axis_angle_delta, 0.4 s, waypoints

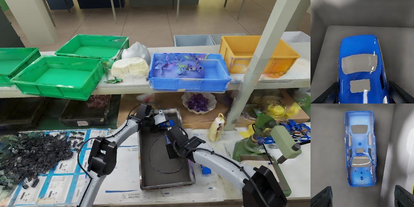R 336 -121 141, 53 5 -85, 23 -97 9, 66. L 531 -62 80, 30 -71 -63, -95 -20 -23, 51. Camera -80 -21 890, 70 0 -71, -3 -100 -3

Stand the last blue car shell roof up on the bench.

right position: 0.0 0.0 0.0; rotation: 0.56 0.07 0.83 0.1; gripper: 6.6
left position: -9.8 7.3 9.5; rotation: -0.10 0.13 0.99 20.7; gripper: 1.0
